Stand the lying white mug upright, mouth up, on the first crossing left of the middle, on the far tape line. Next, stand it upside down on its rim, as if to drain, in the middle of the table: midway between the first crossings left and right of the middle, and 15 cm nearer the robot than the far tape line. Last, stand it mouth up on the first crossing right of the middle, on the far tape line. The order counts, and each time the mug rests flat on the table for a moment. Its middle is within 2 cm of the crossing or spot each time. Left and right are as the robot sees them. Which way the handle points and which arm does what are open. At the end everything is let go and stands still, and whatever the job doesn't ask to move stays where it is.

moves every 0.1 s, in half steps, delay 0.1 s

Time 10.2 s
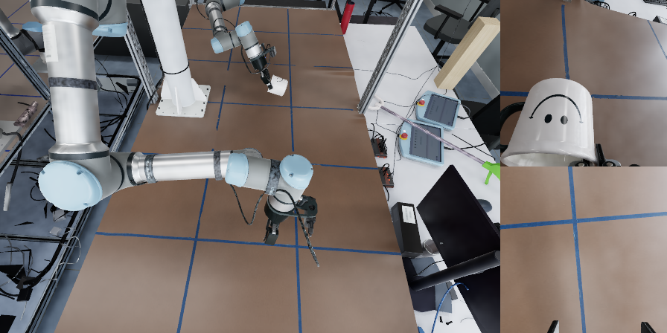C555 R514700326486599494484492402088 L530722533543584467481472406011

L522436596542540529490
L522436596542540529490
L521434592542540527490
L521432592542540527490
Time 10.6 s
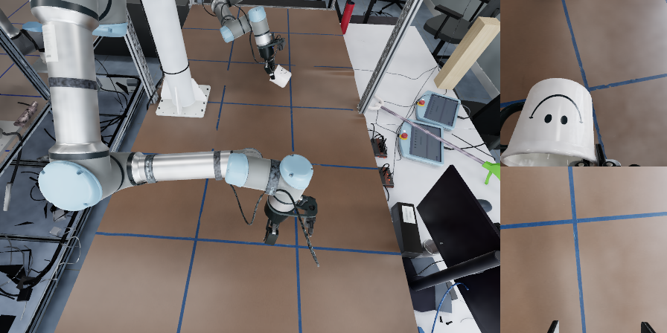C555 R514700326486599494484492402088 L533715545527594477468487406011

L521432592542540527490
L521432592542540527490
L521432592542540527490
L523432592542540529490
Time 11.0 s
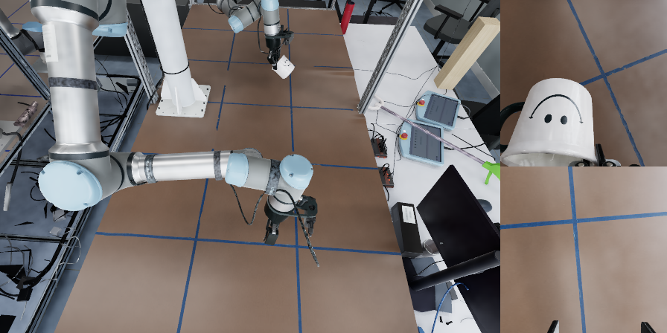C555 R514700326486599494484492402088 L535708555515598490455497411011

L520440580537536526490
L517448571533530522490
L512464551522522515490
L508476533513514510490
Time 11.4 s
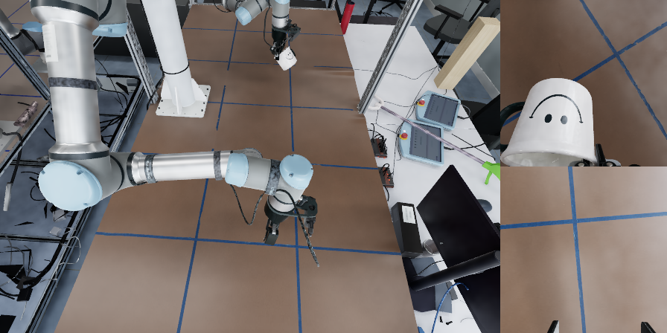C555 R514700326486599494484492402088 L538700566503600506441506420011

L504486520507508505490
L501492510
L500496504
hold
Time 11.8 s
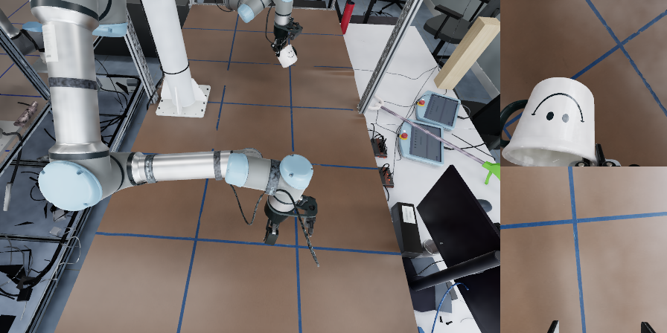C555 R514700326486599494484492402088 L539699568501600508438507422010

hold
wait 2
L505506505502502500490
L515524524510508501490
L533550554523516503490
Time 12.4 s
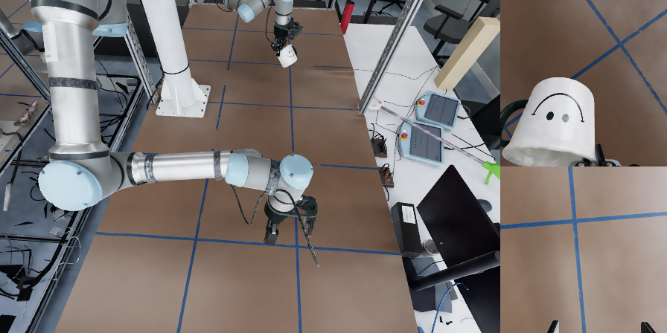C555 R514700326486599494484492402088 L539699568501600509437507423010

L550578593535526508490
L562602629548538512490
L568618663557548519490
L570622691566554528490
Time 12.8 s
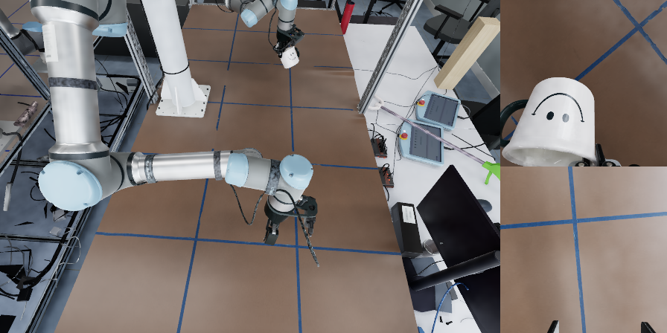C555 R514700326486599494484492402088 L545709580500597524428517433010

L566620710569558536490
L557608719570558544490
L546592714566554548490
L536574697560548549490
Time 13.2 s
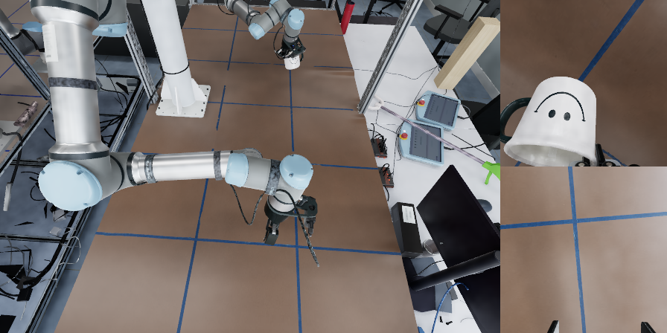C555 R514700326486599494484492402088 L553723605495586551412520458010

L525554668550538546490
L515536627539528536490
L508522584525518525490
L504512550514510514490
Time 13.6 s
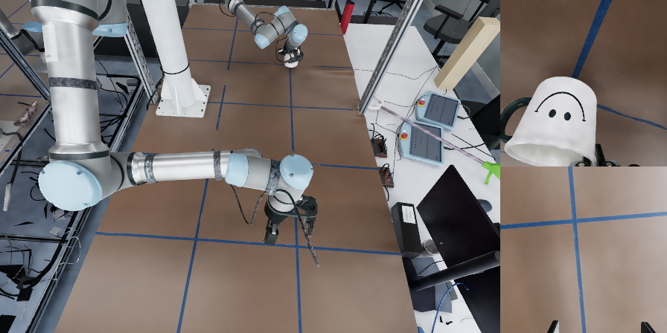C555 R514700326486599494484492402088 L556729623490572568404511475010

L503508526507504507490
L502504514
L501504508
L501502506
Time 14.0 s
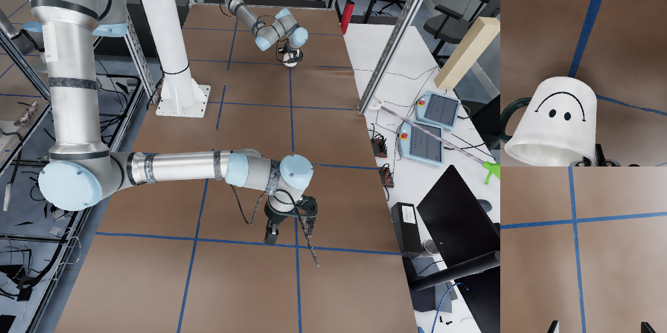C555 R514700326486599494484492402088 L556730626490570570403508477010

L500502504
hold
hold
hold
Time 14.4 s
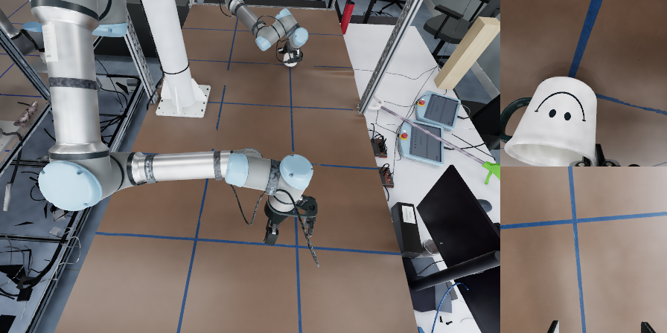C555 R514700326486599494484492402088 L556730627489570571403508477010

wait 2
L500502500500500498490
L500502500499500494490
L500504500499500492490
L498504498499500490490
L496506498499500492490
L496508498
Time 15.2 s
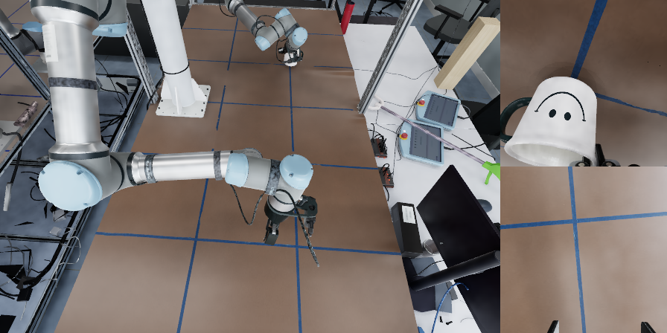C555 R514700326486599494484492402088 L557730627491571570403511477010

L498508498
L498510498
L498510498
L498510498
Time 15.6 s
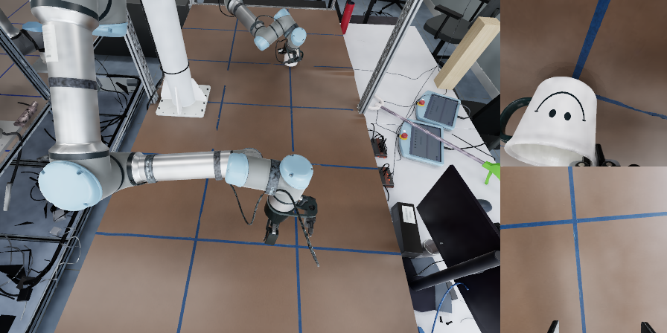C555 R514700326486599494484492402088 L557731627493571570404513477010

L496512498
L496510498
L496510498
L498508500
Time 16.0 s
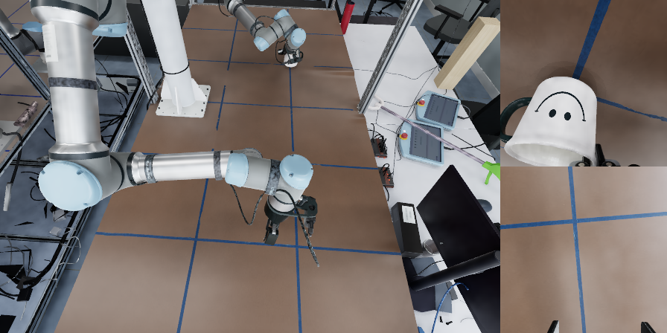C555 R514700326486599494484492402088 L556732627493571570404513477010

L498508500
L498510500
L498510498
L498510498
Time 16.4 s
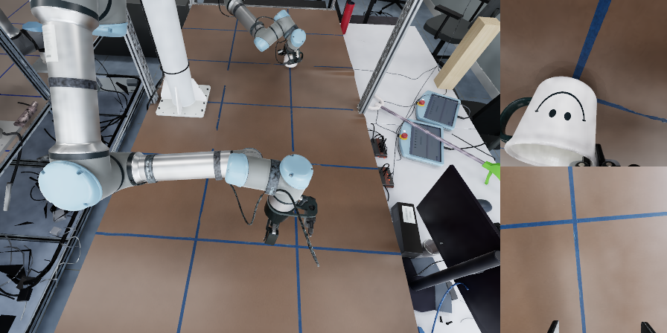C555 R514700326486599494484492402088 L557732627493571570404513477010

L498510498
L498510498
L498510498
L498510496
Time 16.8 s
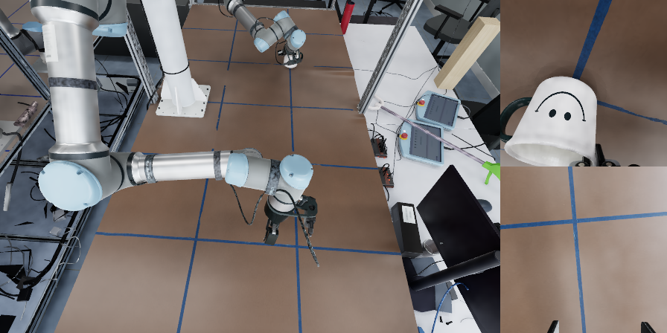C555 R514700326486599494484492402088 L557733627493571570404513477010

L498508496
L500500500
hold
L500498500
hold
L498498500500500500526
L498496500500500500526
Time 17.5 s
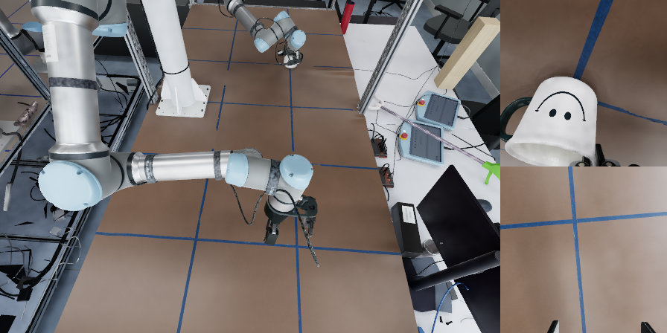C555 R514700326486599494484492402088 L557734627493571570404513477010

L498496500500500500526
L498494500500500500526
L500494502498502500518
L500494502494502501500
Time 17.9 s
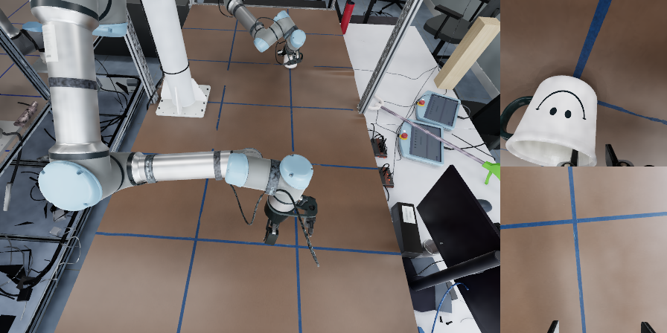C555 R514700326486599494484492402088 L556733627493571570404514477036

L500496504490506503500
L500498504486508504500
L500502502485510506500
L498506504483510506500
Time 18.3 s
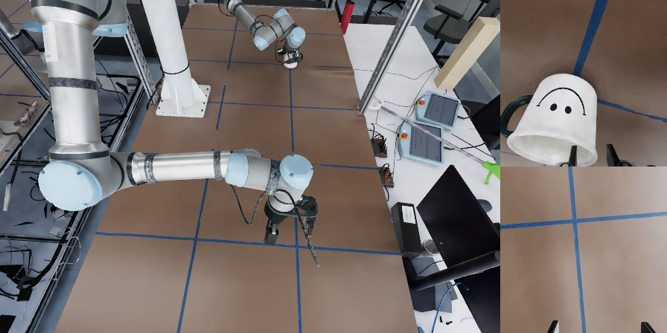C555 R514700326486599494484492402088 L556732628494573568403512478036

L498512502483512506500
L498516504481512506500
L500518502482510504500
L500518502484510504500
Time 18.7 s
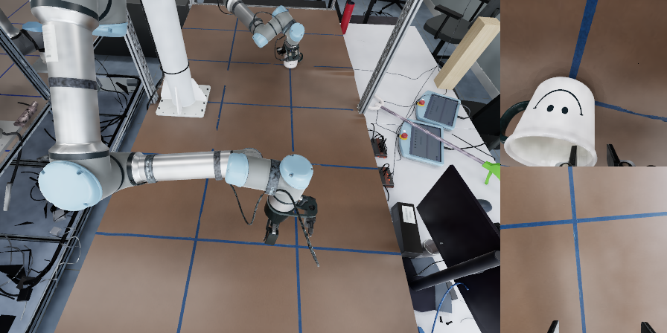C555 R514700326486599494484492402088 L556733628495578562402508482036

L500514502488508503464
L500510500492504503464
L500506500496502500463
hold
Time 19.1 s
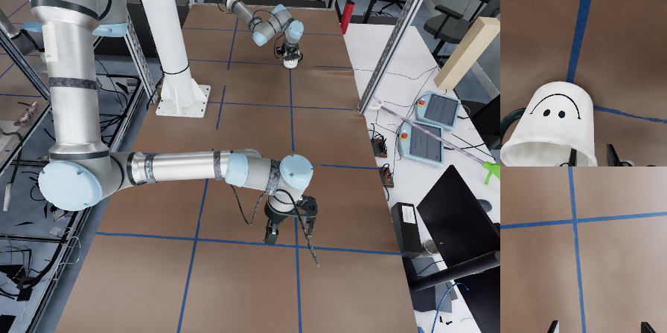C555 R514700326486599494484492402088 L556735628496581558401506485023

L500502500500500500476
L500502500500500500490
L500502500500500500490
L500502500500500500490
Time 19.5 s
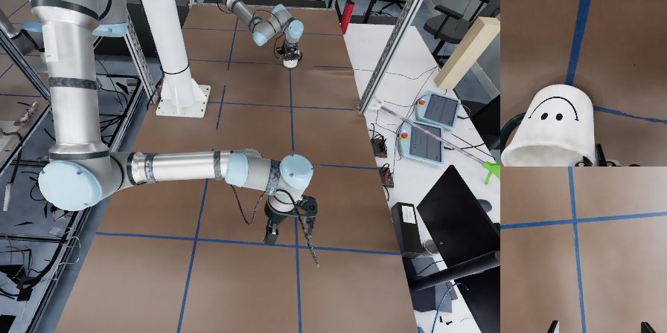C555 R514700326486599494484492402088 L556735628496581558401506485010

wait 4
R506486513498492496462 L496482484496506498490
R513472527495484493462 L490462471494512497490
R524448549492472485462 L480434438485524494490
R531428569487460477490 L469412409479536491490
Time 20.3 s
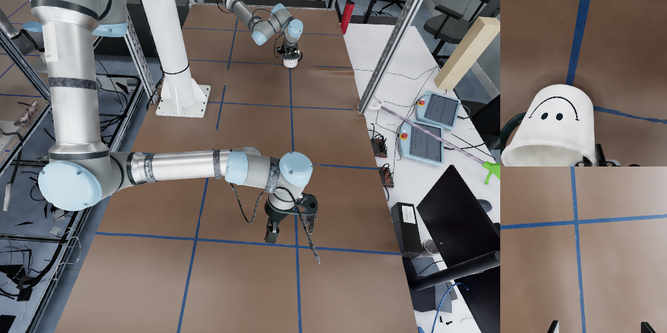C555 R515698327488599492488491401078 L556732626499582557401507487010

R538412584485452474472 L462398386472544487490
R542402594484448470487 L456390370470550486490
R544398599482446470500 L453386363468552484490
R533420577487458477500 L463412394474540487490
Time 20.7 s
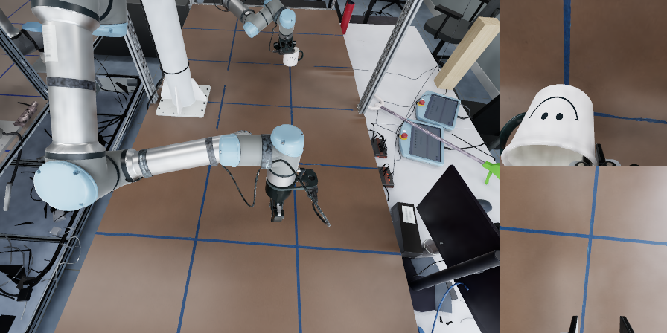C555 R520687337501599485506485401049 L552720612513588546401512505010

R533420577487458475500 L463410392474540487490
R534418578487456475500 L460408388474542487490
R539410588485452474500 L457398376472546487490
R542402596482448472500 L454390367468550486490
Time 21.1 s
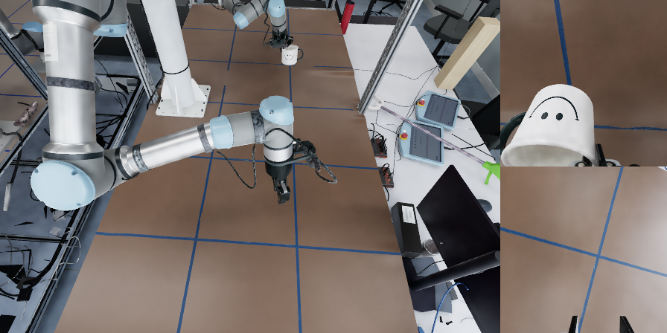C555 R524679346513597481520479404049 L548711601523591534403518518010

R544396599482446470500 L453386361468552484490
R533420577487458475500 L463412394474540487490
R534418578487456475500 L463410392474540487490
R536416580487456475500 L460408388474542487490
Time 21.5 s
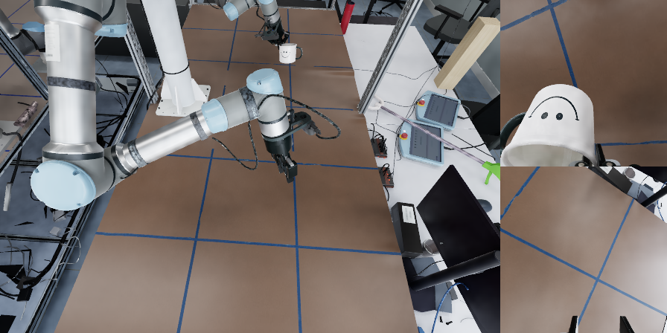C555 R529666358530593479538469413049 L542697584535593515411528535010

R539408588485450474500 L457398376470546486490
R542402596482448472500 L453388365468550484490
R533422577487458477500 L463410392474540487490
R536418580487458475500 L460408390474542487490
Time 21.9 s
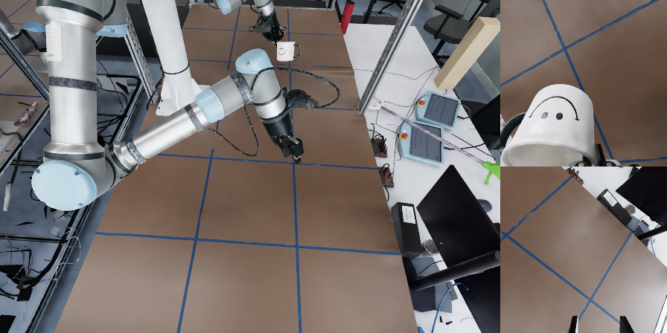C555 R534655368543588481550459424049 L538686569541591497420537547010

R536416582487456475500 L460404386474542487490
R539406590484452472500 L455394375470546486490
R542400598482448470500 L451386363468550484490
R533420577487458477500 L461410392474540489490
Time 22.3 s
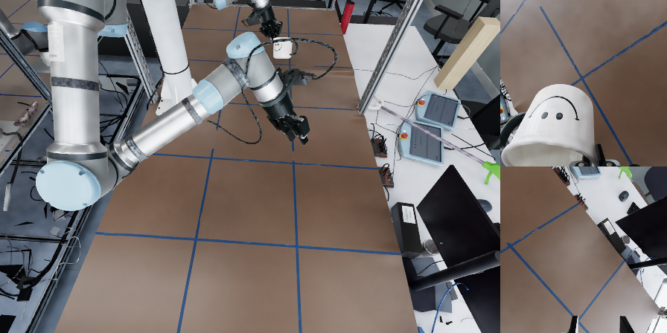C555 R538645378556582485558449437049 L533675556544588480432547556010

R534418580487458475500 L460406390474542487490
R536416582487456475500 L458404386474542487490
R539406592485452474500 L455394375470546486490
R542400600482448470500 L449386365468550484490
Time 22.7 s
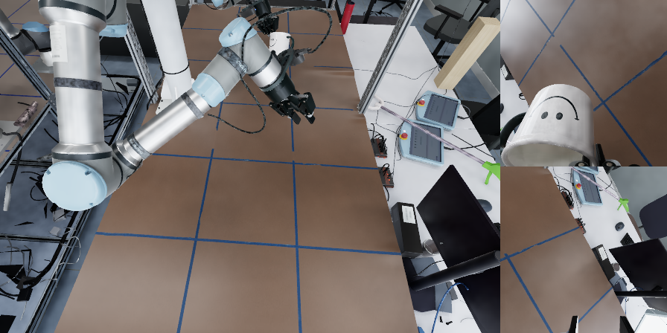C555 R542635387566575492563440451049 L529664542543582463445557561010

R532420579487458477500 L459408394474540487490
R532418579487458475500 L458408390474540487490
R534414582487456475500 L458406388474542487490
R532418579487458475500 L458408390474540487490
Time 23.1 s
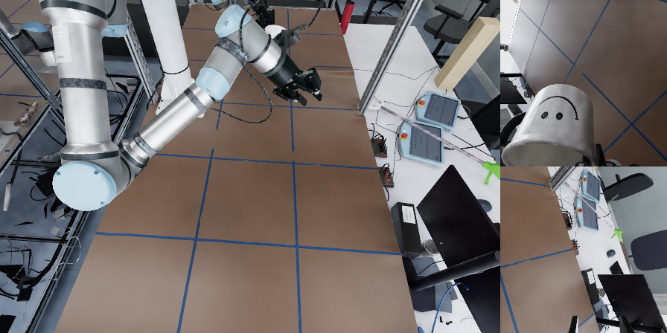C555 R547625398574567501564430467049 L523652529540574446459567562010

R531422575487460477500 L461412396476538489490
R523444554490470483500 L473434425483528490490
R514462535493480489500 L482456452487518494490
R508478519497490494500 L491474473494510497490
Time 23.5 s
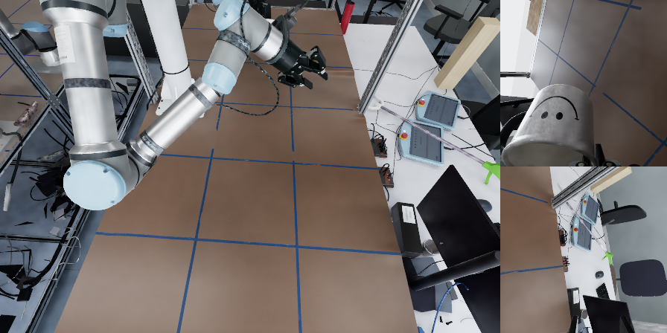C555 R550617406579561510562424480049 L519643517534568435471574561010

R505488509498494496500 L496484486496506498490
R502494504 L499490492
L500492496
L500496498
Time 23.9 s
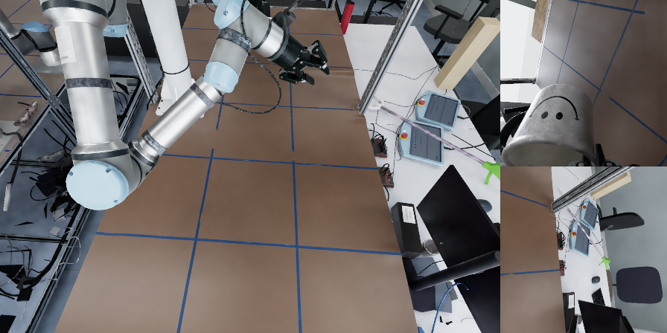C555 R550615407579560511561423483049 L519642516533566433473575561010

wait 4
R502502502
R507500511500496498500
R515500524497488494500
R525498543493478489500
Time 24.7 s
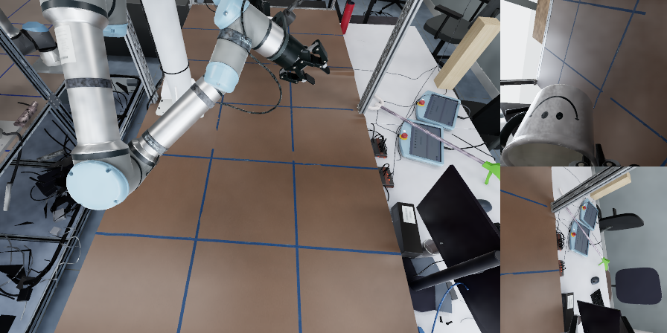C555 R551615408580559512561422483049 L519641515533566432473575560010

R534498564490468485500
R542496583485460480500
R547496601483452474500
R548496617482444468500
